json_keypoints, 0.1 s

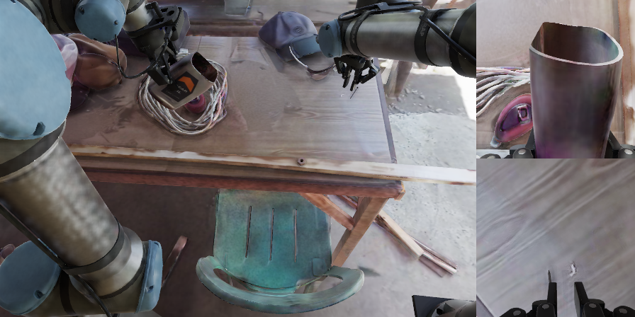R 667 -213 42, -3 2 -100, 54 84 0, 20. L 521 262 174, 0 -28 -96, -100 -1 0, 57. Camera -111 -5 764, 56 11 -82, 11 -99 -6
{"right": {"points": [670.0, -215.3, 162.0, 656.1, -229.7, 42.1, 677.4, -196.4, 42.1]}, "left": {"points": [521.1, 294.8, 289.3, 482.8, 261.1, 174.1, 559.8, 262.1, 173.9]}}

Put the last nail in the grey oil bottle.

{"right": {"points": [678.2, -241.1, 140.1, 669.0, -259.0, 20.1, 687.6, -224.0, 20.0]}, "left": {"points": [521.1, 295.0, 289.2, 503.1, 261.5, 173.9, 539.5, 261.9, 173.8]}}
